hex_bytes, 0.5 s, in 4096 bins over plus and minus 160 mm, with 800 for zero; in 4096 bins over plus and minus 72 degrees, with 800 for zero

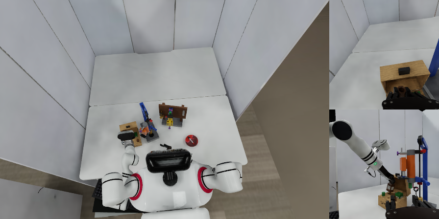R -53 1178 369, -89 0 45, 45 0 89, 45. L -285 1191 485, -27 64 72, 96 16 21, 20. Camera 1326, -2 87 50, 100 2 0

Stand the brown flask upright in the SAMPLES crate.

80080080080080080048B80D7E989382C7E97E4DC0
